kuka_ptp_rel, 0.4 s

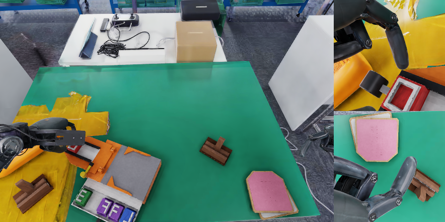R joints -26 -79 18 -104 -46 57 14, 291 -343 354, -47 53 -70, 88 31 -35, 62, tips 90 120 71, 58 148 148, 33 95 74, 11 104 76, -11 113 68. L joints -39 32 -35 -69 -33 -35 1, 476 309 119, -7 -18 -98, -92 39 -1, 43, tips 51 -123 97, 3 -141 151, -10 -96 73, -31 -98 75, -50 -97 68. Camera 153 -23 734, 59 -2 -81, -2 -100 1

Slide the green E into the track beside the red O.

R: GRIP(61.3)
L: PTP_REL {A1 14.75, A2 6.06, A3 11.29, A4 -36.47, A5 12.97, A6 -12.22, A7 25.52}
L: GRIP(50.1)
L: SET_index({index_x -0.2, index_y -1.1, index_z 0.3})
